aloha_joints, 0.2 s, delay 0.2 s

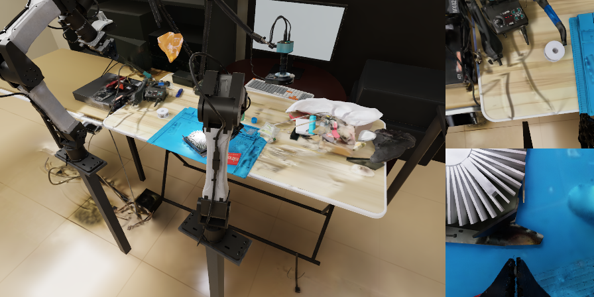R joints 20 108 72 -40 -15 -58, 351 -133 44, 12 31 -94, 98 -19 6, 4. L joints 11 76 99 -83 6 11, 276 349 318, 50 0 -87, -2 -100 -1, 93. Camera -328 -538 702, 64 39 -66, 52 -85 0
[0.188, 1.322, 1.721, -1.450, 0.100, 0.188, 0.99, 0.353, 1.893, 1.254, -0.701, -0.264, -1.009, 0.05]

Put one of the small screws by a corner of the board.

[0.188, 1.322, 1.721, -1.450, 0.100, 0.188, 1.00, 0.353, 1.888, 1.255, -0.701, -0.260, -1.005, 0.00]
